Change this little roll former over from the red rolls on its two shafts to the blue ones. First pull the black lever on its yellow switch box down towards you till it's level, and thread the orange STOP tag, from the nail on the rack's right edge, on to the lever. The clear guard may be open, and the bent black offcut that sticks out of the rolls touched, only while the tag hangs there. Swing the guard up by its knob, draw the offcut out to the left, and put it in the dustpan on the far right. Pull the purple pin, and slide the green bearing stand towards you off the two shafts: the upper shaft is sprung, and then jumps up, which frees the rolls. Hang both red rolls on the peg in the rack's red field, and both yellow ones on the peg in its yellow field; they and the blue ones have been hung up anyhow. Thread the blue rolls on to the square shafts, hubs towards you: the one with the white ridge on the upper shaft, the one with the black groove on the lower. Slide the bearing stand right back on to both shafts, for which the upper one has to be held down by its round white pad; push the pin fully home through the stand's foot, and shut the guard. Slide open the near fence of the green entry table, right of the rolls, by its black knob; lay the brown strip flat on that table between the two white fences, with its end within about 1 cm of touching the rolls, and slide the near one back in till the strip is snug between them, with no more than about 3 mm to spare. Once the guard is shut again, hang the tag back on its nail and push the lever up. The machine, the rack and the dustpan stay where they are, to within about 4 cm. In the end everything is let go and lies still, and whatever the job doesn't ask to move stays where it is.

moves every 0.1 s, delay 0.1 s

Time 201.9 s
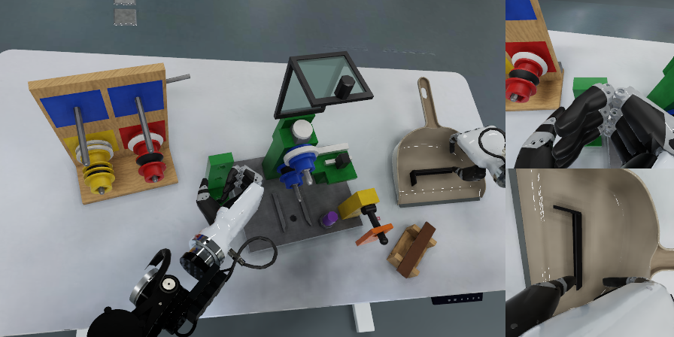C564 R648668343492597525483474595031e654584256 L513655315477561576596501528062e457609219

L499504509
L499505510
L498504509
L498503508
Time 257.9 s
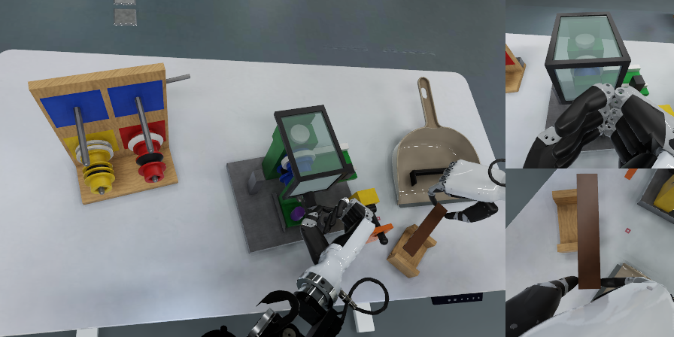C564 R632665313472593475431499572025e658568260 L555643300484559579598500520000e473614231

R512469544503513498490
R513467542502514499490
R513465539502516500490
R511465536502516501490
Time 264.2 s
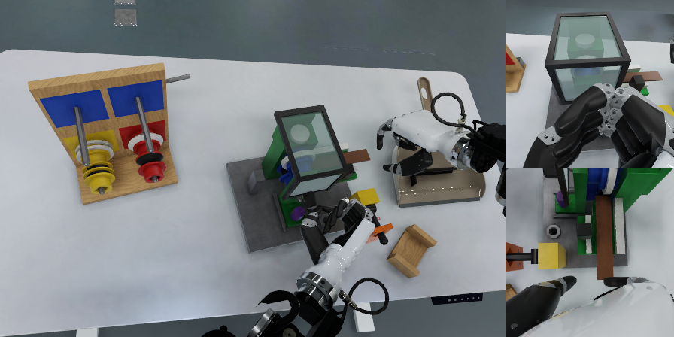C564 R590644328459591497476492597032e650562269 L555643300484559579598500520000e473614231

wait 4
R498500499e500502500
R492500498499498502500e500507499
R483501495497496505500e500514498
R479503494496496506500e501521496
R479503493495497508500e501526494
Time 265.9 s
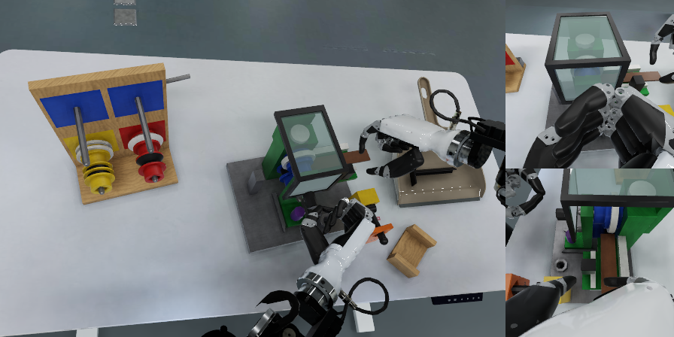C564 R580643325439578483472499596032e652584259 L555643300484559579598500520000e473614231

hold
hold
R498501499
R498501499
hold
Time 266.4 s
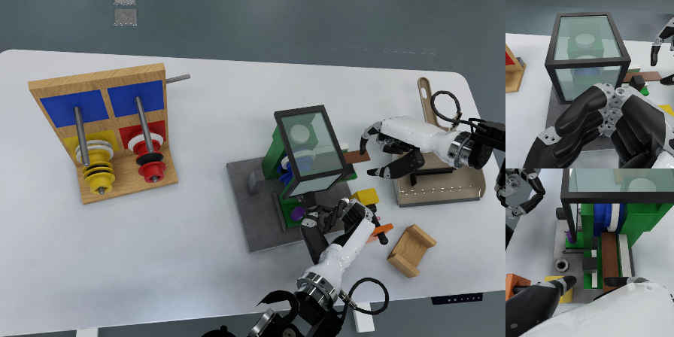C564 R580644324439577483473500596033e652585259 L555643300484559579598500520000e473614231

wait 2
R495505499
R491511498
R490514496
R491513497
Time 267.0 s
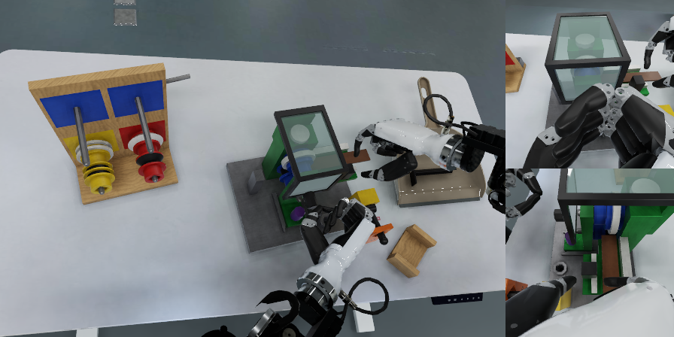C564 R578646324439577483473499596033e651586259 L555643300484559579598500520000e473614231

R492512497
R493511498
R495508498
R497505499
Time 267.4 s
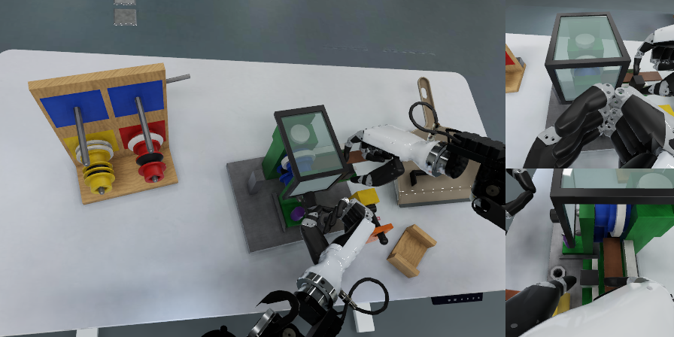C564 R574651323439577483473500596033e648589259 L555643300484559579598500520000e473614231

R499503500500500500475
R500502500500500500475
R501502500500500500490
R501502500500500500493
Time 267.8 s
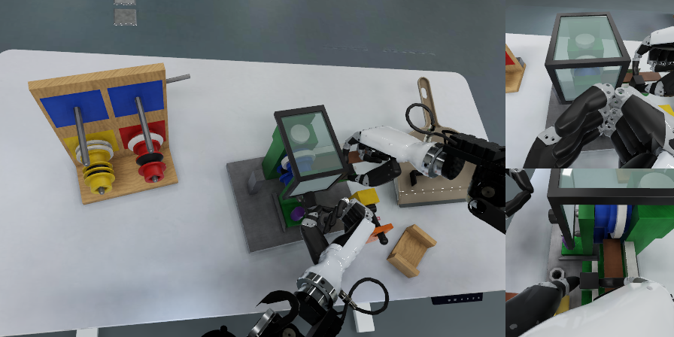C564 R574651323438577483473499596021e647590259 L555643300484559579598500520000e473614231

R501501499500500500493
R501501499500500500493
R500502502
R499502505
R499501506
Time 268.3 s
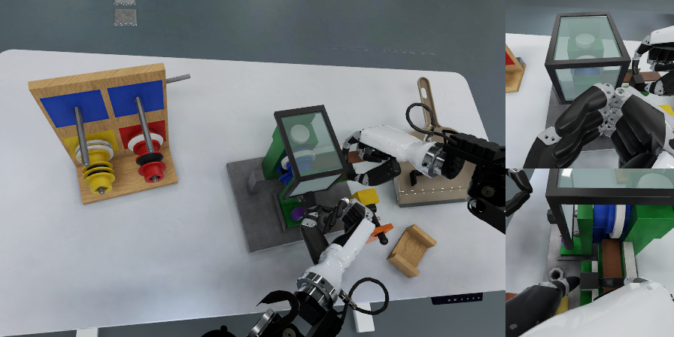C564 R574651323438577484473499596021e647590259 L555643300484559579598500520000e473614231

R499501506
R499501505
R500501503
R500501502
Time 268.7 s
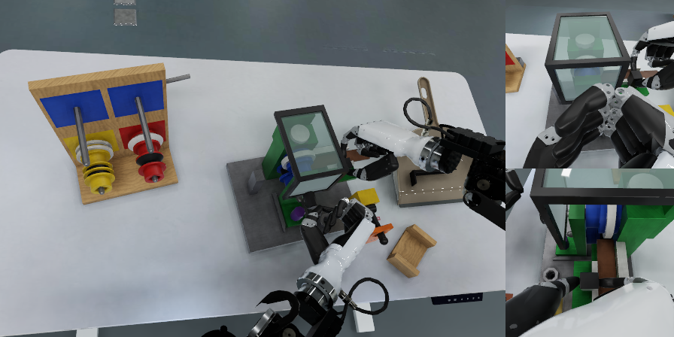C564 R573651326438577484473499596021e646590261 L555643300484559579598500520000e473614231

R500501502
R500501501499500499521
R500501501499500499521
R500501501500500500512
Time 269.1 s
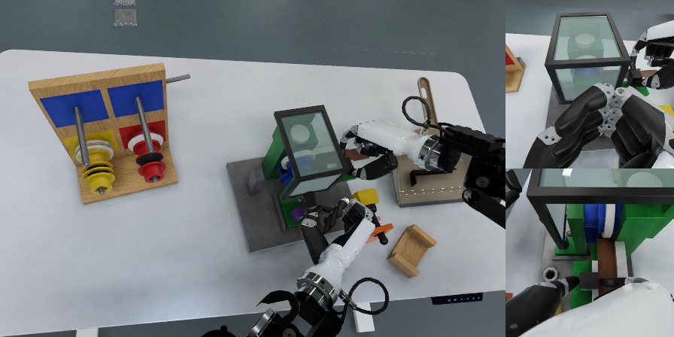C564 R573652326439577483473500596027e645590262 L555643300484559579598500520000e473614231

R500499501501500501505
hold
hold
hold
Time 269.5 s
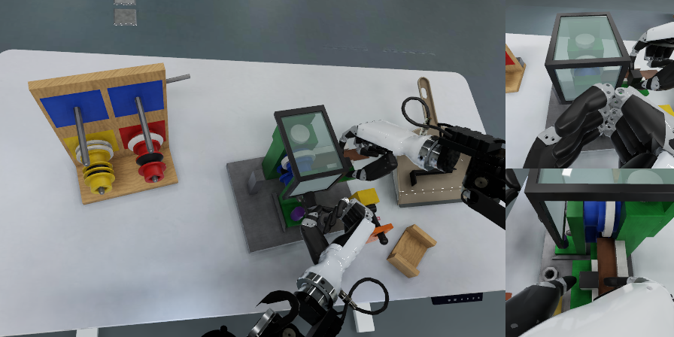C564 R573652326438577483473500596033e645590261 L555643300484559579598500520000e473614231

R504494502
R508488503
R511485504
R511486504
R515477492
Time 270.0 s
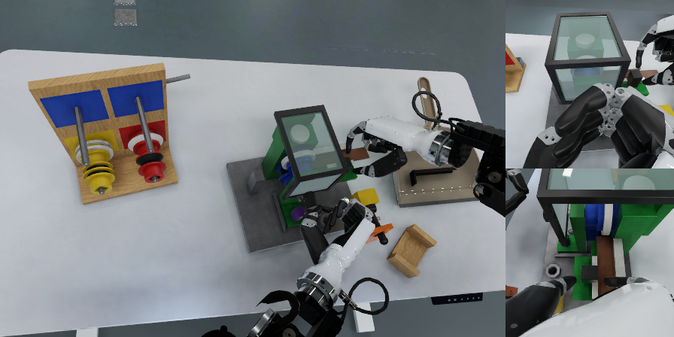C564 R576648327438577483473500596033e648587261 L555643300484559579598500520000e473614231

R519467481
R516480487
R508496497
hold
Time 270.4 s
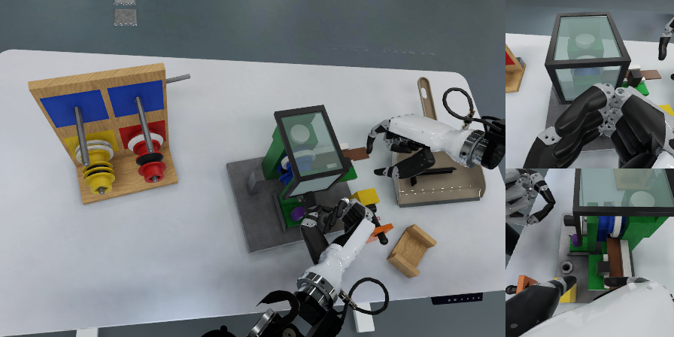C564 R581639322438577483473499596033e654583257 L555643300484559579598500520000e473614231

hold
hold
R500502498499500501500e500502498
R502505494497501504500e502507493
R506510489495501509500e504513485
